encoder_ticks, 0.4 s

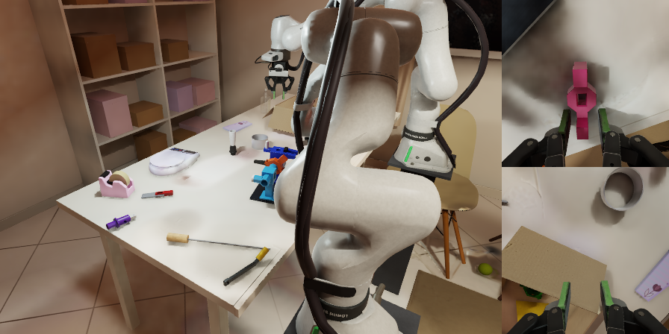R joints 25 16 -16 -108 5 123 -109, 610 -375 214, 0 0 -100, 89 46 0, 34. L joints -68 33 2 -115 -4 147 -37, 241 -72 16, -2 0 -100, -41 -91 0, 31. Camera -104 936 642, 49 -73 -48, -83 -55 -1
2332,2235,1863,821,2109,3449,807,34,1269,2420,2072,743,2008,3719,1626,31

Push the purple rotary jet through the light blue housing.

2332,2235,1863,821,2109,3449,807,33,1275,2320,2079,716,2012,3643,1640,44
